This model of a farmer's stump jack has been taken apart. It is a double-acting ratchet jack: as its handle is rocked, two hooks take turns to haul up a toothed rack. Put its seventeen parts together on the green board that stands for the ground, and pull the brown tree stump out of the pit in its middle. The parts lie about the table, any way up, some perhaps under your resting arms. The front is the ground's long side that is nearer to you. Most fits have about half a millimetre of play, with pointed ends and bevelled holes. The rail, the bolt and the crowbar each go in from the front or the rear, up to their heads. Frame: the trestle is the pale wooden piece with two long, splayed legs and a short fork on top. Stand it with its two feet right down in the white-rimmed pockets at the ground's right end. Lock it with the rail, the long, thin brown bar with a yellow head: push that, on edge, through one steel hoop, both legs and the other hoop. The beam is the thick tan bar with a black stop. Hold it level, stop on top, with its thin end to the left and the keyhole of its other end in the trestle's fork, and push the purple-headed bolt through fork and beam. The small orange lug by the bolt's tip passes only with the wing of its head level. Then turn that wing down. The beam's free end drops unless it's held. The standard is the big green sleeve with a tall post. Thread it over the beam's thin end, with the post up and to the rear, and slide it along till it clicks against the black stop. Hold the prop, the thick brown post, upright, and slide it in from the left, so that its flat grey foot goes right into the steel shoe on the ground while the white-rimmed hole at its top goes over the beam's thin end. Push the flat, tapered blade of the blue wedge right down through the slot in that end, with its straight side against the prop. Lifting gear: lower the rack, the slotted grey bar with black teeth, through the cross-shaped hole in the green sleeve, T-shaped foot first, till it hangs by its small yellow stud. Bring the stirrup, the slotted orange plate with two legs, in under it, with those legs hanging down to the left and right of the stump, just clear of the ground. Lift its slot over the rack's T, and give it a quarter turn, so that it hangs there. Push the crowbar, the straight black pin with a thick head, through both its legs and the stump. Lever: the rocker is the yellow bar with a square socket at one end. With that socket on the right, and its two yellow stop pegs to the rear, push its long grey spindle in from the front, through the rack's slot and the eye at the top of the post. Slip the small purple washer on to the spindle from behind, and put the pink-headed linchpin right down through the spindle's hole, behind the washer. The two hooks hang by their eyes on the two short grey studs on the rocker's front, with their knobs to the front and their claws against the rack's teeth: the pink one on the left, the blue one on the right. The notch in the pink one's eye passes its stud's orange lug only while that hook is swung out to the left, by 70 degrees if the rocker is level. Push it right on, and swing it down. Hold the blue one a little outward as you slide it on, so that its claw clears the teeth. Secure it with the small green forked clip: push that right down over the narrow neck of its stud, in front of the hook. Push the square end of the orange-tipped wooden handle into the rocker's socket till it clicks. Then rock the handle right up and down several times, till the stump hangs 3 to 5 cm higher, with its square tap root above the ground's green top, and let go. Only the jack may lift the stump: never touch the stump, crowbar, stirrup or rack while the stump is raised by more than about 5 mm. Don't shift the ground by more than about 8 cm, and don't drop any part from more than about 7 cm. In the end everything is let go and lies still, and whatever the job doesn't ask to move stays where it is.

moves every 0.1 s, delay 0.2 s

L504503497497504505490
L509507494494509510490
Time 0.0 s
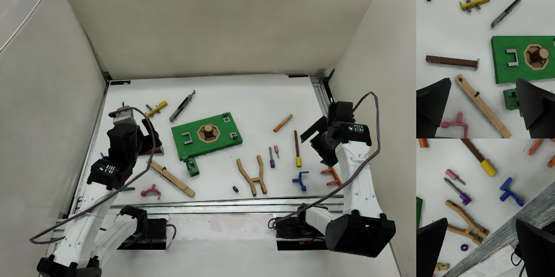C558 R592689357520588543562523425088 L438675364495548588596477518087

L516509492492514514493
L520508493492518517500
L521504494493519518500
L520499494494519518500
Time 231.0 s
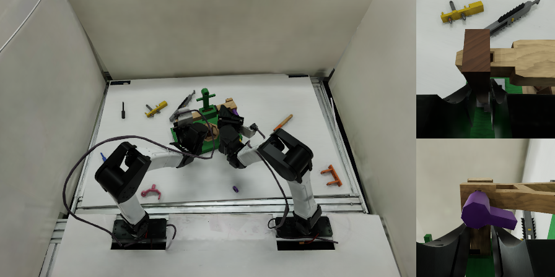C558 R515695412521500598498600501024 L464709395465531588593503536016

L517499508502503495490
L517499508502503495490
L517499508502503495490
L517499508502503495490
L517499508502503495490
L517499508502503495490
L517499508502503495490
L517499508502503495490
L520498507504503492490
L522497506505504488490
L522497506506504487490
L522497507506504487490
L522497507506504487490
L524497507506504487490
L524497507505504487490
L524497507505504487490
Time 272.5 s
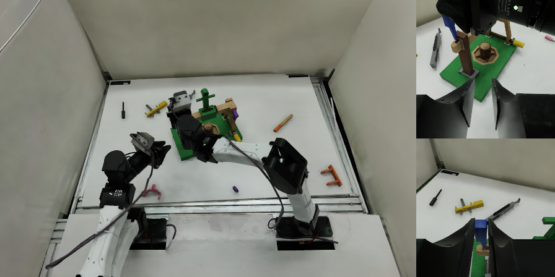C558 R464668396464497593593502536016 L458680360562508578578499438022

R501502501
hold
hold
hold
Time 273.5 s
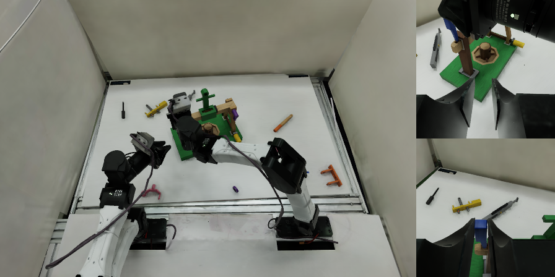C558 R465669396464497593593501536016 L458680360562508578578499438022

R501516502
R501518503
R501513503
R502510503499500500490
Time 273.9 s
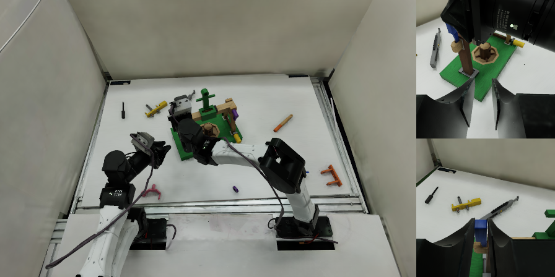C558 R465674396464496593593500536016 L458680360562509578578499438022

R502507503
R502508503
R503509503
R503511504499500499490
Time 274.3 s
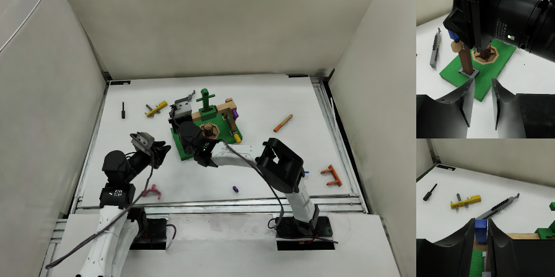C558 R465676396464496593593500536016 L458680360562509578578499438022

R502512504498500498490
R502511504
R502509503
R502507503
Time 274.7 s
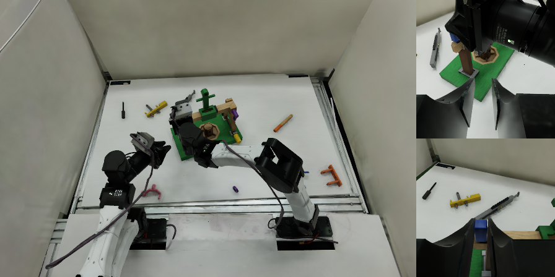C558 R465678396464497593593500536016 L458680360562509578578499438022

R502506503
R502505503
R502505504
R501505503
R500505501
R500505501
R501504501
R501504501
R501504501
R501504501
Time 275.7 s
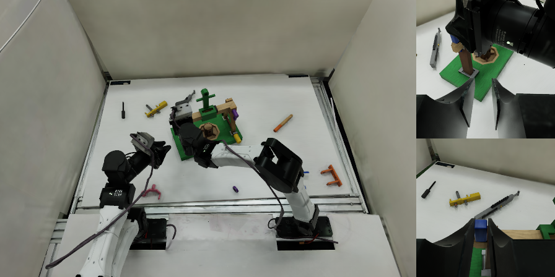C558 R465678396464497593593500536016 L458680360562509578578498438022

R501503500
R500503500
R500503500
R501503500
R500503500
R500503500
R500503500
R500503500
R500503500
R500500500500500500523 L500500500500500500514
R499498500500500501523 L500499501500500500514
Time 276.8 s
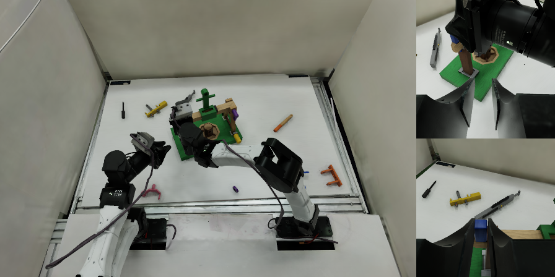C558 R465679396464498593593500536016 L458680360562509578578498438022

R500498500500500500521 L500499501500500500510
R501492501
R501481492502500504500
R501474484503499505500
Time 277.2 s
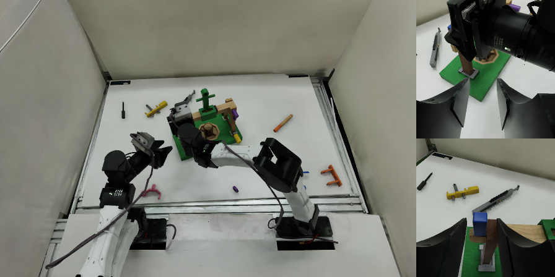C558 R465683396464503593593496536038 L458680360562509578578498438036

R503465473503493504500 L500496501502500500500
R506456464503489504500 L499493502504499501500
R503455464503488504500 L499492502505499501500
R512455474504486504500 L497496511503498502500
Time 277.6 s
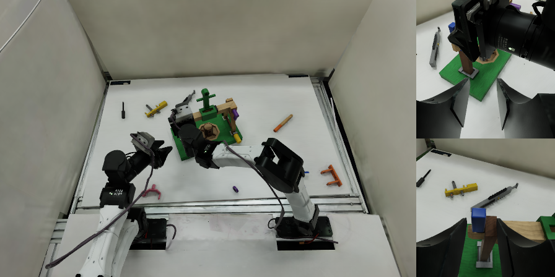C558 R468684393463505593592494538038 L458680361562509578578498438036

R523458486504485505500 L495501519501497504500
R536465494504484503500 L494505526499497505500
R527462499505488505500 L495500520501497504500
R526459500506487506500 L494497525502497505500
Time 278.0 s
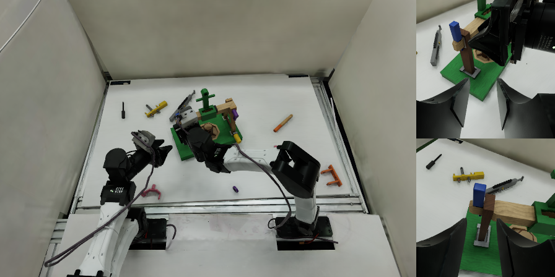C558 R474684387451512586586491550038 L457685364561514578579497439036

R523461495505484506500 L493495531502497506500
R530467491504481504500 L492500539499496507500
R522463494506485505500 L493501532499497506500
R523460496507485506500 L492501532500497506500
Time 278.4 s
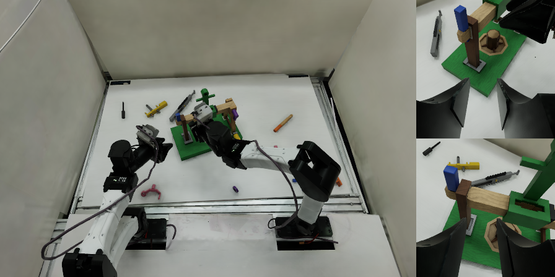C558 R485685388443517580580490559038 L456690371558524578581495441036

R522462493507483506500 L492499533500497507500
R529468491505480505500 L491499542499497508500
R536465494505480506500 L490506546496497509500
R537462495507479507500 L489512544495497509500
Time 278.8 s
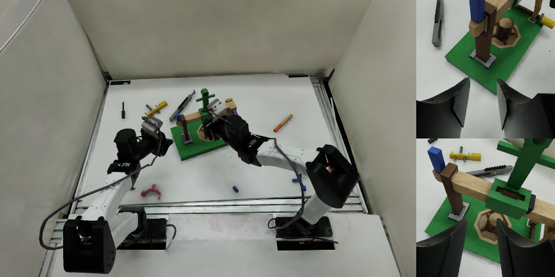C558 R496685389435521573574492567038 L454697380554535576583494444036

R532464491507478507500 L489510541495497509500
R531467489508477507500 L489508541495498509500
R530468489508477507500 L489511540493498510500
R531468489509477508500 L489514539491499510500
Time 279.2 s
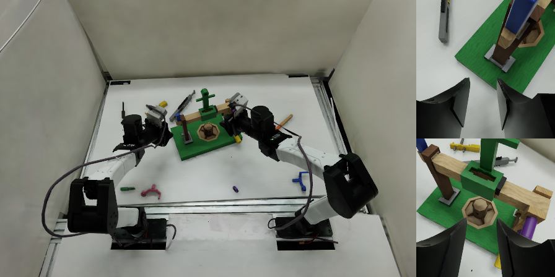C558 R512683391427522565566497575038 L452705392549548573584494447036

R532468490510478508500 L489516537490499510500
R532469490510478508500 L490517535490500510500
R532469490511478508500 L490517534490500510500
R519470489512481506500 L492510523493501507500
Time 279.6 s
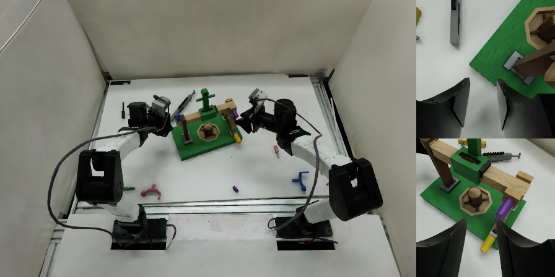C558 R527682392418519554556503583038 L450712404544560567585495448036

R519473492512483505500 L494504519496501505500
R522477496511485505500 L496499517498501504500
R531479502511486505500 L497496523500501504500
R528478505511489504500 L497495521501500503500
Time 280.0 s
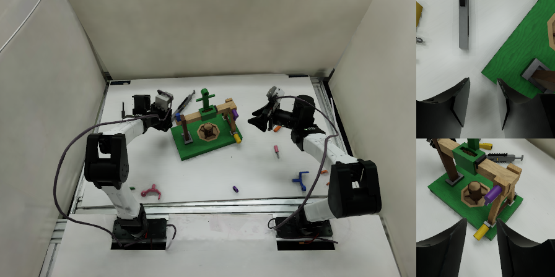C558 R536681390412514545546506589038 L448717411540568562586496448036

R523476506512490504500 L498496522500501503500
R516475504512491503500 L498496521
R516477506512492502500 L499495525501501503500
R515477507513494501500 L499496519
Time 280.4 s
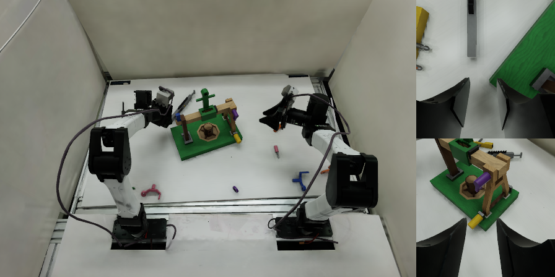C558 R547682393409510541542510590038 L448718417539569561586497448036

R508477505513495500500 L499500513500501502500
R500478502512495500500 L500501509
R497478502512495499500 L501502508500501501500
R497478503512496499500 L502502507
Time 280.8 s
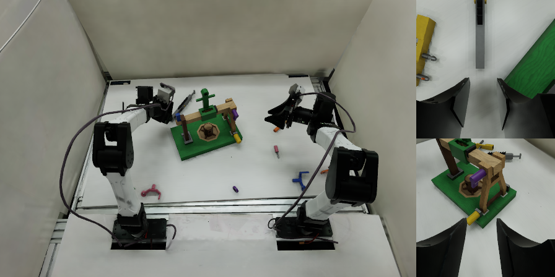C558 R551682394409508541541511590038 L447721422538571560586498449036

R497478503512496499500 L502500508
R497478503512496499500 L502498509501501501500
R498480503511497499500 L502497510
R499485502509498499500 L502495510
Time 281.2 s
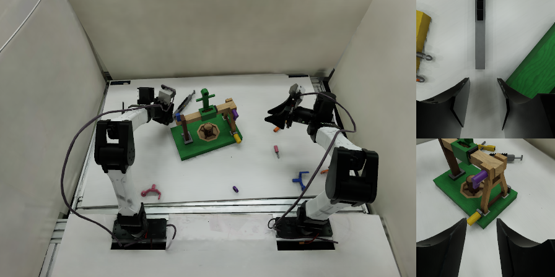C558 R551680394408507539540508591038 L447725422537573558586497449036

R500491501506499499500 L502494507
R500495500 L503491507503502500500
R500497500 L503490507503502500500
R500498500 L503490507503502500500
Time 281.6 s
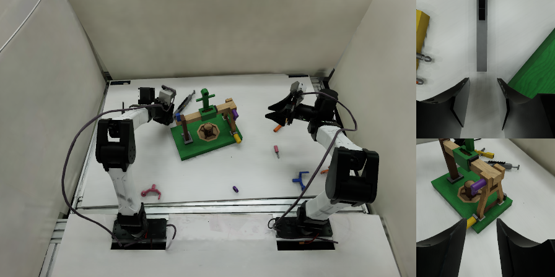C558 R551677395407504538538501593038 L447726422536573557586497449036

L503490507503502500500
L503491505
L502495502
L502498499
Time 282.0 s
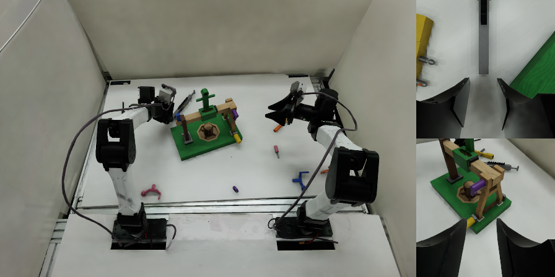C558 R551677395407504538538501593038 L447724424537572559586499449036

L502499499
L502499499
L502499499
L501499499
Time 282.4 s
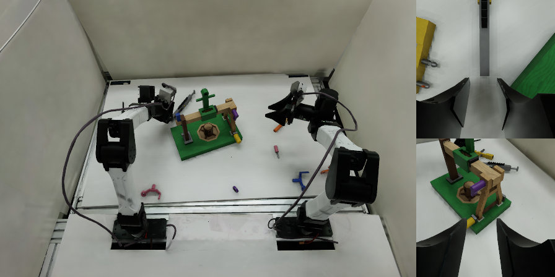C558 R551676395407504538538500593038 L447724424537572559585499448036

hold
hold
hold
hold
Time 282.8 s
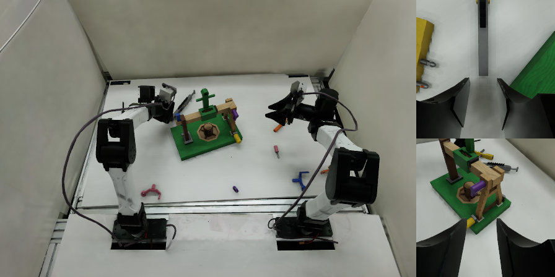C558 R551676395407504538538500593038 L447724424537572559585499448036

hold
L501506505501499500500
L502511508
L502512509502499500500
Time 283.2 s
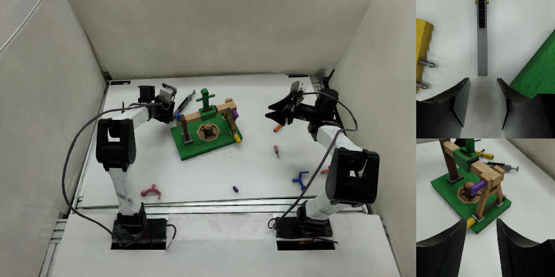C558 R551676395407504538538500593038 L448724424538572558585498447036

L503516509
L503515508
L502514508
L502515506
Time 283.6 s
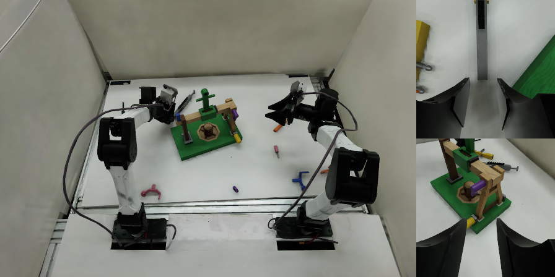C558 R551676395408504538538500593038 L448727425538572559585499447036

L501515504
L501515502499498500500
L501516501
L500517501
